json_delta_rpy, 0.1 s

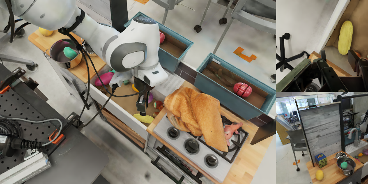R 561 -231 30, -31 -27 -91, 81 43 -40, 44. Camera 323 -401 766, 34 29 -90, 65 -76 0

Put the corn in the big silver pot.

{"arm": {"grip": 0.49}}
